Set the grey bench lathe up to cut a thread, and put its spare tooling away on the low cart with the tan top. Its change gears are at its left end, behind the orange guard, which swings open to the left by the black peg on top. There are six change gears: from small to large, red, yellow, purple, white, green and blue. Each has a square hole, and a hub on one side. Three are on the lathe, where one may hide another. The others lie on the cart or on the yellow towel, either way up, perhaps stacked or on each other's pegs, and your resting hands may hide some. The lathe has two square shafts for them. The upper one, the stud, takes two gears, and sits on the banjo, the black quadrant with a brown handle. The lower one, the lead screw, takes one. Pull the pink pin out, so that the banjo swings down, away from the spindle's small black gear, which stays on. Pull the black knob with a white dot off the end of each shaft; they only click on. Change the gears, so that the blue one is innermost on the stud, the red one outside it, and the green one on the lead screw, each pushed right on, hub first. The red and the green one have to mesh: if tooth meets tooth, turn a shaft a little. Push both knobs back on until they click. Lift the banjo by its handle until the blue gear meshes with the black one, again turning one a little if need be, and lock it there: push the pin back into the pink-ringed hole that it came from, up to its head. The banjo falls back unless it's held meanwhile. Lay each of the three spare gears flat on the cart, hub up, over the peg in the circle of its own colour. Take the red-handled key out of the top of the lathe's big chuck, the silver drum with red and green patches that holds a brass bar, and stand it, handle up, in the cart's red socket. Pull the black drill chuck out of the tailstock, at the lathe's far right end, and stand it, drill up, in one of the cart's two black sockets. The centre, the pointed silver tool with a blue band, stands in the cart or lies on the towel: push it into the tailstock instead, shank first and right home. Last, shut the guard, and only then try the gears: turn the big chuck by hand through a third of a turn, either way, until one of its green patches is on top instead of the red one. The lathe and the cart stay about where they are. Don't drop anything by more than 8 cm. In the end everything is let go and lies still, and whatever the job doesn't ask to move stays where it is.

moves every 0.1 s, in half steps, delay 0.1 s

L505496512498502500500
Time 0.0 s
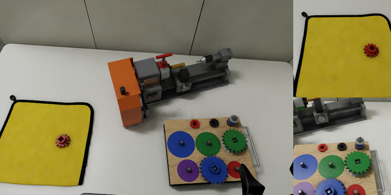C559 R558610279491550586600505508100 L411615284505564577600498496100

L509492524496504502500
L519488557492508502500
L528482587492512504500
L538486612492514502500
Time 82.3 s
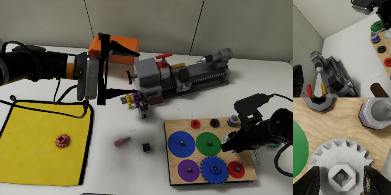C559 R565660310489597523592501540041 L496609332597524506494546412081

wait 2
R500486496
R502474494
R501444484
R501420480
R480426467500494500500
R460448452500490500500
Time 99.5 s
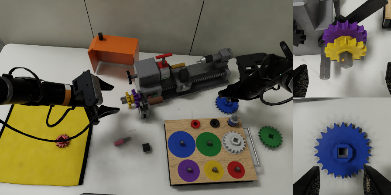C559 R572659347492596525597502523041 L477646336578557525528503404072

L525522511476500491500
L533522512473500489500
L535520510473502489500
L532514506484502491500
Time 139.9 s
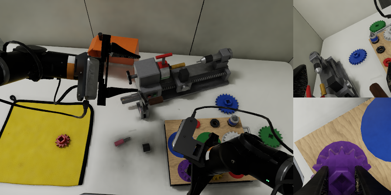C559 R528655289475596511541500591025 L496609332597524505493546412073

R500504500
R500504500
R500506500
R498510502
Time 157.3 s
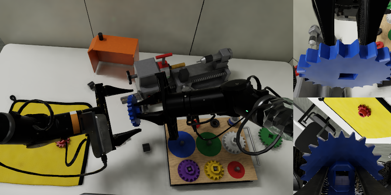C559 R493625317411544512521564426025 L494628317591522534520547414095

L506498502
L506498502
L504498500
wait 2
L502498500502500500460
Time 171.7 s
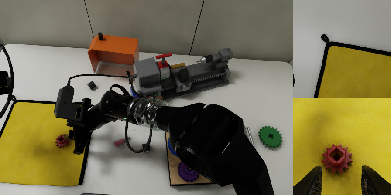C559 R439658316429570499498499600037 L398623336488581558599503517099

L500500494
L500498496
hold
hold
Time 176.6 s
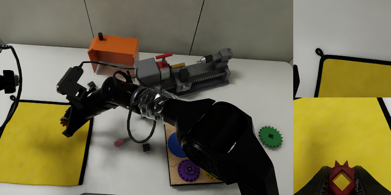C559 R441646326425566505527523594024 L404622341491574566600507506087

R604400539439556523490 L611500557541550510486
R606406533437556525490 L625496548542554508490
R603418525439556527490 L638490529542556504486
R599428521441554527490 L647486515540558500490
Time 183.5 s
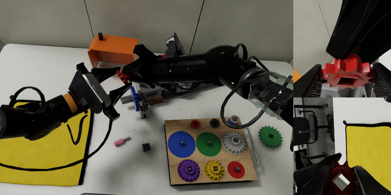C559 R486614338414543527544590497024 L488616336578514561558519421045

L500500500500500500460
L500500500500500500460
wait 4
R500498500500500500514
R500498500500500500514
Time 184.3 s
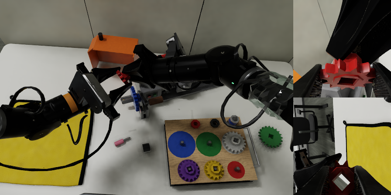C559 R486614338414543527544590497024 L488616336578514561558519421045

R500500500500502500512
hold
hold
hold
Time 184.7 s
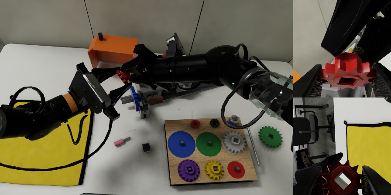C559 R486614338414543527544590497038 L488616336578514561558519421045

R502502502
R512496499 L498498496
R522490495 L494498494
R543480488 L485498489
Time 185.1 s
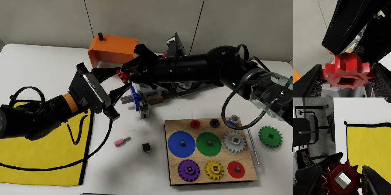C559 R487613338414543528544590497038 L488616336578514561558519421045

R563472479498498498500 L477500483500500502490
R559476477 L466530492511504519490
R545484480 L458560504522508535490
R523496485 L451594512533514550490
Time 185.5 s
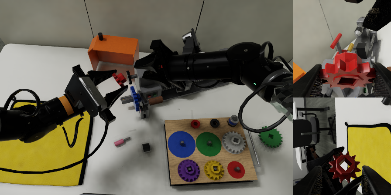C559 R496608336414542529544590498038 L484619335577517561557524421045

R511502489 L448618511537520560490
R504504492 L450634504535524556490
R502506494 L454642496531526551490
R502504496 L474620491522520533490
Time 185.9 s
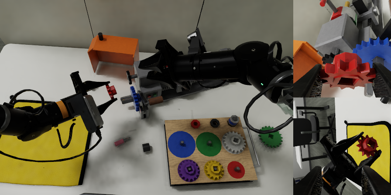C559 R498607335414543528544590498038 L475640338576531557536553423045

R502504496 L492592490517514521490
R502504496 L510548494510508508490
R502504496 L516516501506504502490
R502504496 L516496505
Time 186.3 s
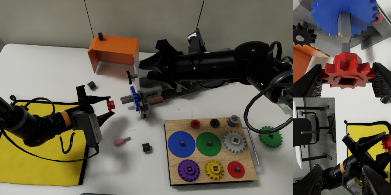C559 R498608335414543528544590497038 L473655336576538554522563425045

R502504496 L510492504
L504496500
hold
hold
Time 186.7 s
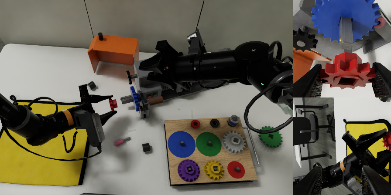C559 R498608335414543527544590497038 L475655337576537554521564426045

L502498498
L504496500498498498490
L508496502
L510496502
L512496503
L512498505
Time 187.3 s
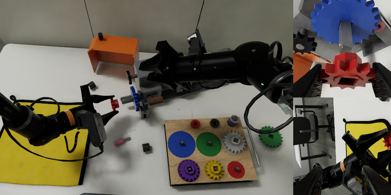C559 R498608335414543527544590497038 L476655337576536554522563426045

L510498506
L508498504
L506500502
L506500502
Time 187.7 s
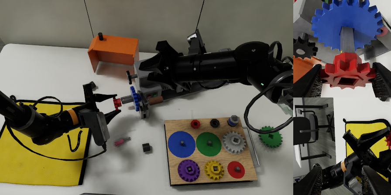C559 R498608335414543527544590497038 L478654338576536554522564426045

L504500504
L504502502
L504500502
L506500502
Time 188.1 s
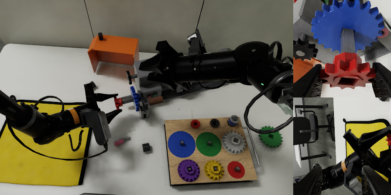C559 R498608335414543527544590497038 L479654338576536554522564426045

L510502504
L516502505
L516502505
L516498505
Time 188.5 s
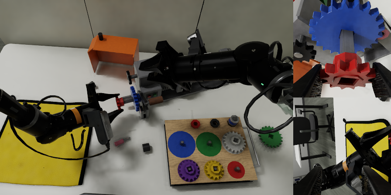C559 R498608335414543527544590497038 L480655339576537554522564426045

L516498505
L516498505
L518498505
L518498505
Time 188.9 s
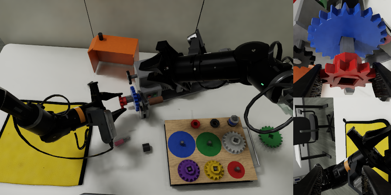C559 R498608335414543527544590497038 L482655339576537554522563426045

L518498505
L518498505
L518498505
L516498505
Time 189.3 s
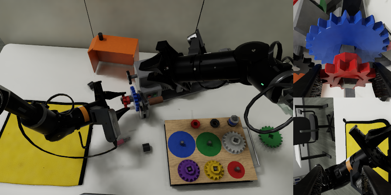C559 R498608335414543527544590497038 L485655340576537554522563426045

L516498505
L516498505
L514498505
L516498505
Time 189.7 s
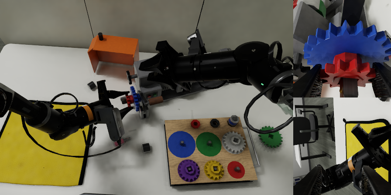C559 R498608335414543527544590497038 L488655341576537554522564426045

L518498507
L520496505
L500500500
hold
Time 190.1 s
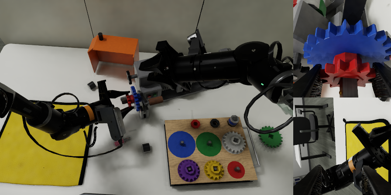C559 R498608335414543527544590497038 L488655341575537555523563426045

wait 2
R516502505502502496500
R531506511504504492500
R571514523507512480500 L502500502500500500520
R602518529509518470500 L500500502500498500520
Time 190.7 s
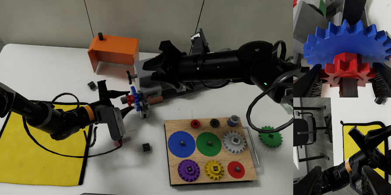C559 R500609335415545528546589497038 L488655341575537554523563426045

R632522532508522460500 L494496494500498500516
R646522533508526456500 L483492485
R656516528510528453500 L460484470
R661510524510530453500 L442472461498498502500
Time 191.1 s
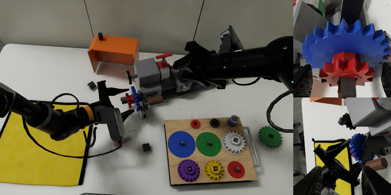C559 R523613340431561539564577493038 L487655340575537554523563426064

R661516516504530454500 L427466482492488504500
R661524510500530456500 L420466502486476507500
R650550503490528458516 L409466530474458509500
R640570497482524463516 L398468549462442510500
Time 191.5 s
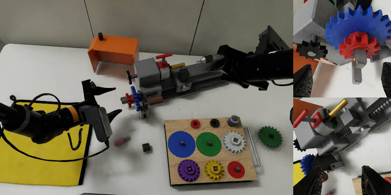C559 R546616340452574547578561484038 L478650338572539557525562426064

R628592488472522467523 L388464548454432504500
R621612478465520472517 L384456540452426498500
R616620464461518474523 L387450516451426490500
R614618456461516474516 L392446495451426486500
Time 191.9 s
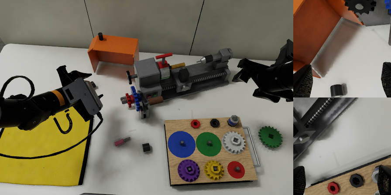C559 R569631337475589538585539465073 L460641347546556569552546428064

R612610446461512476515 L400444467449428478500
R609606441461512476508 L407442446449428474500
R601596435463510480500 L424444426448434470500
R595590431465508480500 L436444413448438468500
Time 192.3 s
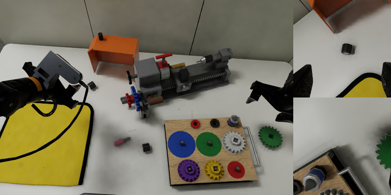C559 R585646328487597520586521453091 L446632345527569568578526443064

R573570446473506485500 L456458422461454474500
R554552461479504489500 L473472435469468479500
R529530483490502494500 L486488459481484489500
R514518495 L493496476490492494500
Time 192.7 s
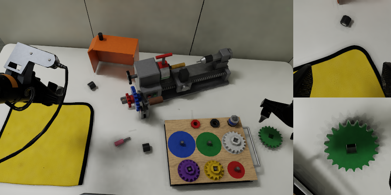C559 R598658317496600502585504448091 L437623333519580557594503465064

R506512502 L495498486496496496500
R504512502 L498498492
R504512502 L498498492
R504510504 L498498492
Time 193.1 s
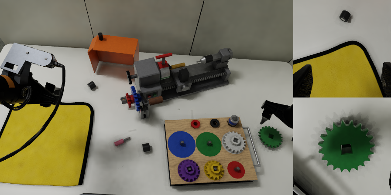C559 R599658317497600501585503447091 L437623332519581556594501467064

R506510504 L498498492
R504510504 L498498492
R504510504 L498498492
R504510504 L498498492
R504510504 L500500492
R504510504 L500500494
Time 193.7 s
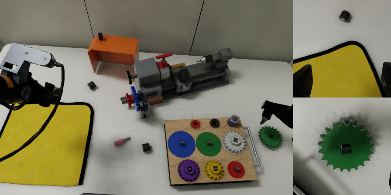C559 R599659316497600501585503447091 L437622332519581556595500467064

R504508504 L500502494
R504506504 L498502494
R504506504 L498500494
R504506504 L500500494
R504506504 L500500494
R502502502 L500502494
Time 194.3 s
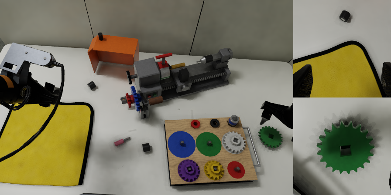C559 R599659317497600501585503447091 L437622332519581556595500467064

L500500494
L500500494
L500500494
L498500494
L498500494
L498500494
L500502494
R502510500 L500502494
R502518500500502500500 L500500494
R504536496 L500502494
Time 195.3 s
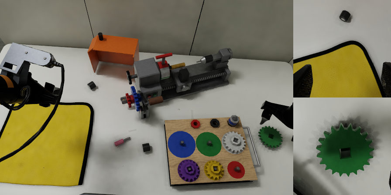C559 R600660317497600502585503447091 L437622332519581556595500467064

R502548492500504502500 L500502494
R502548492 L498500494
R500542496 L498500494
R498534500 L498502494
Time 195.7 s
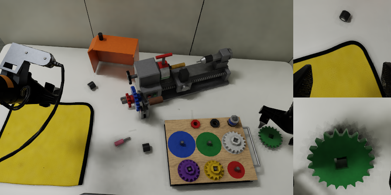C559 R601666316498600502584503446091 L437622332519581556595500467064

R496528500500502502500 L500502494
R496524498 L500500494
R496524498 L500500494
R496518496 L500502494
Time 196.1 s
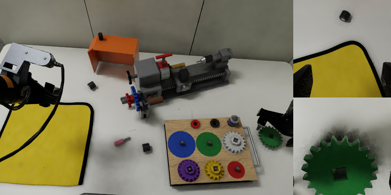C559 R601671316498600502584503445091 L437622332519581556595500467064

R496516498 L500502494
R494518496 L498500494
R494516498 L498502494
R494512496 L500502494
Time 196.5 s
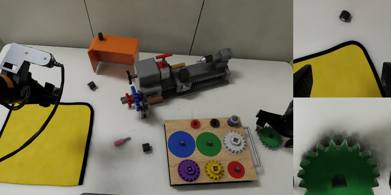C559 R601673316498600502584503445091 L437622332519581556595500467064

R494508498 L500502494
R494506496 L500502494
R494504496 L498500494
R494504496 L498500494
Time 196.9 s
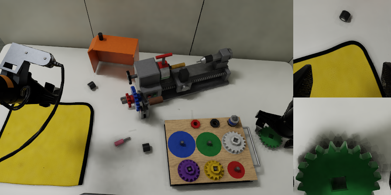C559 R601674316498600502584503445091 L437622332519581556595500467064

R494504496 L500502494
R494504496 L500502494
R494504496 L500502494
R494504498 L498500494
R496502500 L500500494
L500502494
L500502494
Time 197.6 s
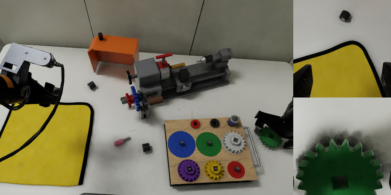C559 R601674316497600502583503445091 L437622332519581556595500467064

L498502494
L498502494
L500502494
L500502494
L500500494
L500502494
L500502494
L498502494
L498500494
L498502494
L500502494
L500502494
L500502494
R500500500500500500460 L500500494
R500500500500500500460 L500502494
R500500500500500500460 L498502494
R500500500500500500460 L498502494
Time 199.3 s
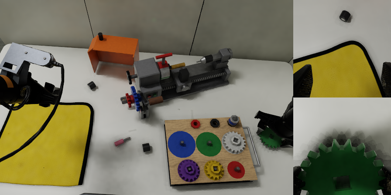C559 R601674316497600502583503445074 L437622332519581556595500468064

R500500500500500500460 L498502494
R500500500500500500460 L500502494
R500496500 L500502494
R500492500 L500502494
R500464506502498500490 L500502496
R501438512 L500502496
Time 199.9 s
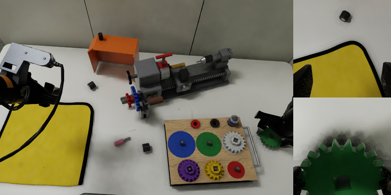C559 R600674316497600502583503445074 L437622331519581556595500468064

R498414550514492491490 L498502496
R494404584525488487490 L498502496
R485400607533484484490 L500502496
R482396613535484484490 L500502496
